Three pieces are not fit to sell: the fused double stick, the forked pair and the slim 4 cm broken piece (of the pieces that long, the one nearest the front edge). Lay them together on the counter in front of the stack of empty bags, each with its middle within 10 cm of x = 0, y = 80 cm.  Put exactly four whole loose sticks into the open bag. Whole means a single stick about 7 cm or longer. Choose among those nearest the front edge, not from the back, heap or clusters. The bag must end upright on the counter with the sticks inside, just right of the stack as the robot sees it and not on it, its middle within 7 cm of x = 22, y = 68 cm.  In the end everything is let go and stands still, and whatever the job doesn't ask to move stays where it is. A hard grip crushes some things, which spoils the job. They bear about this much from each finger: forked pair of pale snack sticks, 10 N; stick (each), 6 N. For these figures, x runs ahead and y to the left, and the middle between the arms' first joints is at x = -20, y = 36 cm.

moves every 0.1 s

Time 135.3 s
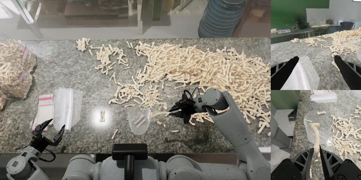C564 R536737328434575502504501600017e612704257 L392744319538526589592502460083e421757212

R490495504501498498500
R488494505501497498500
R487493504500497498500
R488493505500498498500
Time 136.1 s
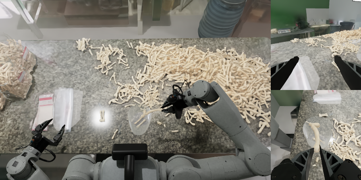C564 R526732331438578497497501600017e610695268 L392744319538526589592502460083e421757212

R490494504501497498500
R489494504501498498500e495483511
R489494504501498499500e495482510
R491494505501498498500
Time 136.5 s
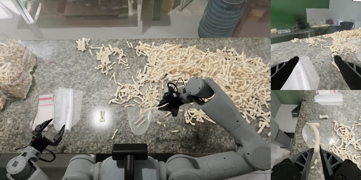C564 R522730333440580496493500600017e608690273 L392744319538526589592502460083e421757212

R491495505500498498500
R491496503500498499500
R492496503500498499500
R493497503
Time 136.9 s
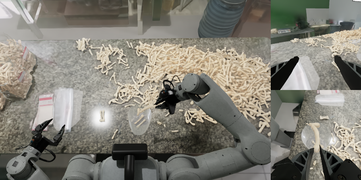C564 R518728334442581494490500600017e606686277 L392744319538526589592502460083e421757212

R494497502500499499500
R494498502501499499500
R496499502
R497499501
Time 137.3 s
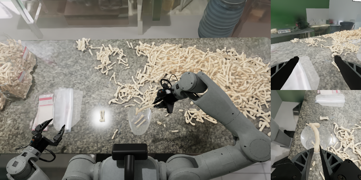C564 R516727335443582494489500599017e605684279 L392744319538526589592502460083e421757212

R496498502500499500500
R495498502
R496499501500499499500
R497499501e496491503
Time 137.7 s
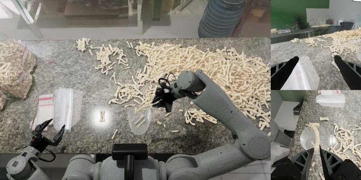C564 R514726335443582493488500599017e604682281 L392744319538526589592502460083e421757212

R497499501e496491502
R498499502500499499500
R498499501
R497499501
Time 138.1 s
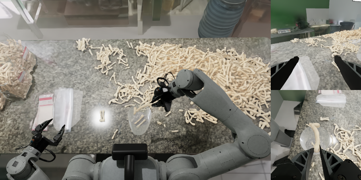C564 R513725335444582492487500599017e603680282 L392744319538526589592502460083e421757212

R497499501
R498499501
R498499501500499500500
R497499501
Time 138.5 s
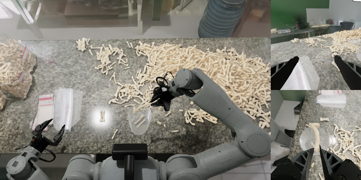C564 R513725336444583492486500599017e602679282 L392744319538526589592502460083e421757212

R497499500
R498499501
R498500501500499499500
R497500501
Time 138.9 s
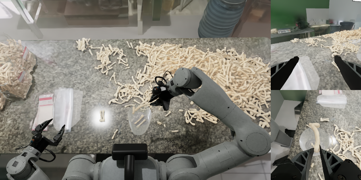C564 R512724336445583492485500599017e601678283 L392744319538526589592502460083e421757212

hold
Re499495498
Re499495497
hold
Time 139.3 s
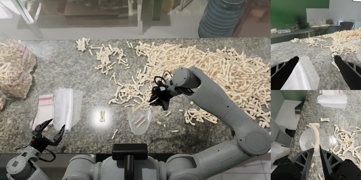C564 R511724336445583491485501599017e600676284 L392744319538526589592502460083e421757212

hold
hold
R499506500501499498500
R499512500501497496500
R498516498500496496500
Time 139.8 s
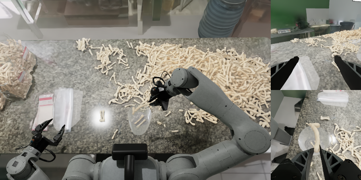C564 R511727337448585491483500599017e599676285 L392744319538526589592502460083e421757212

R498517499500496496500
R499512499500497497500
R498511498500497496500
R498514499501496495500
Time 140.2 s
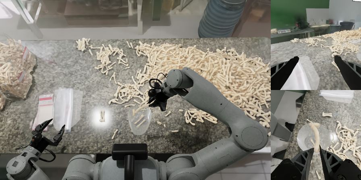C564 R510732337453588490478499598017e597675287 L392744319538526589592502460083e421757212

R498516499501496495500
R498516498501496496500
R498516498500496496500
R498516498500496495500
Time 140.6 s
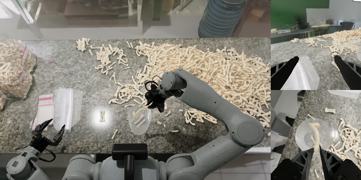C564 R509738337459591489473499596017e595673291 L392744319538526589592502460083e421757212

R498516499501496495500
R498516499501496496500
R498516498501497495500
R498516498501497495500e491493507
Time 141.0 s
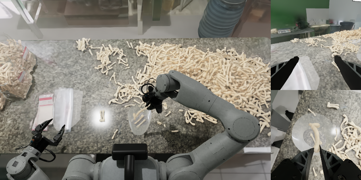C564 R508744337466593490468499595017e592672294 L392744319538526589592502460083e421757212

R498516497501496495500
R499514498501496495500
R498513497501497495500
R497515496501497495500
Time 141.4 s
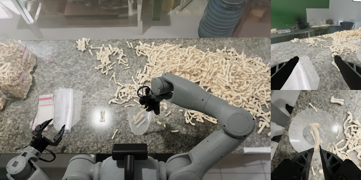C564 R507749337473596491464499593017e588670297 L392744319538526589592502460083e421757212

R497516496502497494500
R497516496502497494500
R497515495501497494500
R498512496501498496500
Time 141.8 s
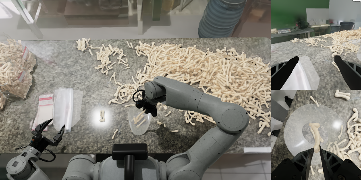C564 R506755336481598493460499592017e583669300 L392744319538526589592502460083e421757212

R498511497501498496500
R498512497501498495500
R498513496501497495500
R499512496501498496500
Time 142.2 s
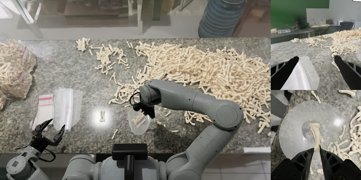C564 R505759335487599495457499590017e580668303 L392744319538526589592502460083e421757212

R499510496501499496500
R499509497501498496500
R499509497501498497500
R499508497501499497500
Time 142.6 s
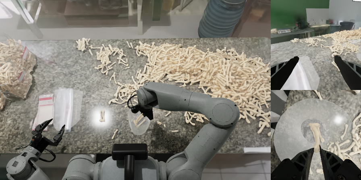C564 R504762335491600497455499589017e577668305 L392744319538526589592502460083e421757212

R499507497
R499506498500499498500
R500506498501499498500
R500506499
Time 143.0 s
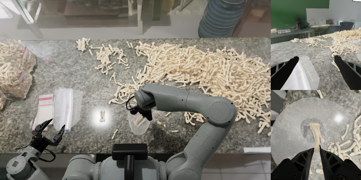C564 R503764335493600498454498589017e575667306 L392744319538526589592502460083e421757212

R500506497500499498500
R501505498
R501505499500499498500
R501504499
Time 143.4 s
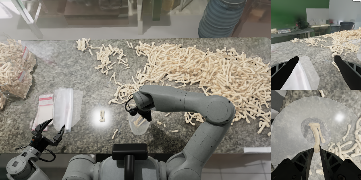C564 R503766334496600499453499588017e573668307 L392744319538526589592502460083e421757212

R500504499
R500504499501500499500
R500504499
R501504498500499498500
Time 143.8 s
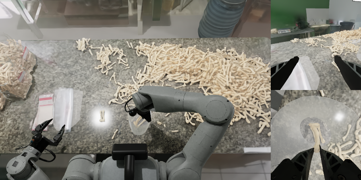C564 R503767334497600500453499588017e572668308 L392744319538526589592502460083e421757212

R501504498
R501504499
R501504499500500498500
R500504500
